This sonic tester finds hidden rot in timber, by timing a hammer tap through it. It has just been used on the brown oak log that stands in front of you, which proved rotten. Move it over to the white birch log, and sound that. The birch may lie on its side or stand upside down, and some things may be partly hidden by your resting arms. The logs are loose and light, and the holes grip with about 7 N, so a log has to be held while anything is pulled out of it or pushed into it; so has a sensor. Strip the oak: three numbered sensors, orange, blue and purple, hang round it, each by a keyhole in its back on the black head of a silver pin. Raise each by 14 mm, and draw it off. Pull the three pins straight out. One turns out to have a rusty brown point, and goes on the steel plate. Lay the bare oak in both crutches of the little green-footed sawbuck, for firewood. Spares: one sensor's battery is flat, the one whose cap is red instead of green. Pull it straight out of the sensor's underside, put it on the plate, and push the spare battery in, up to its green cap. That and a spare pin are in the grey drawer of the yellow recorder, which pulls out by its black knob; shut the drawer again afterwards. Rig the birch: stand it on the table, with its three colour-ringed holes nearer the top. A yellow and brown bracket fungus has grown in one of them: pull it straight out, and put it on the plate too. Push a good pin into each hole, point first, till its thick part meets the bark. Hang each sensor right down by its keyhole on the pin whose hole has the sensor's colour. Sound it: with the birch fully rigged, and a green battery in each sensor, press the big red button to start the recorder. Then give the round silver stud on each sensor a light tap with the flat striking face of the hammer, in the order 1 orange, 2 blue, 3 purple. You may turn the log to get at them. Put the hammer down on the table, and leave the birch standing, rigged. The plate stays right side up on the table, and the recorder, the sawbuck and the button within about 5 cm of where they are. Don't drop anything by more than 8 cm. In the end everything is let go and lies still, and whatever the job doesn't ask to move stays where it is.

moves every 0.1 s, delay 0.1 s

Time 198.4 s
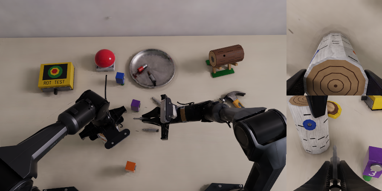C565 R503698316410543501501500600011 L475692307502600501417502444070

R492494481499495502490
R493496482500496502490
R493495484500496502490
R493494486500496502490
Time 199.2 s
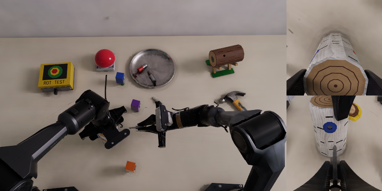C565 R500699310410544495494500600011 L475692307502600501417502444070

R496494492499498503490
R497493493499499502490
R498493494499499503490
R498493495499499503490
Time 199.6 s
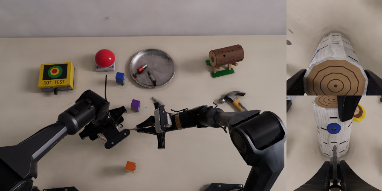C565 R500699309410544494493499600011 L475692307502600501417502444070

R498493496
R498493495
R498493496
R498494496
R499494498
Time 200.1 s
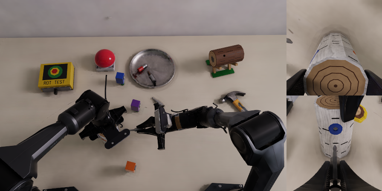C565 R499699308410542494493500600011 L475692307502600501417502444070

R499496499
R500498500
hold
hold
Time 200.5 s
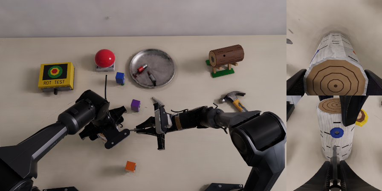C565 R499698307409541493492500600011 L475692307502600501417502444070

hold
R495500500
R491501501500501499490
R492501501
R492502504
R492502506
R491503507501502498490
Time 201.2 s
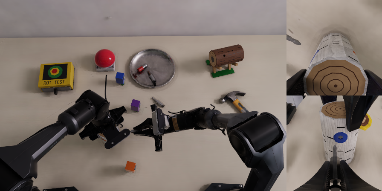C565 R496697306409541493492500600011 L475692307502600501417502444070

R491504507501502498490
R494505506501502498490
R495506506500502498490
R495506506500502497490
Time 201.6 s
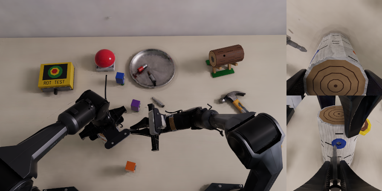C565 R494696306409541494492499600011 L475692307502600501417502444070

R497507506500502497490
R498507505500502497490
R500506505
R500506505
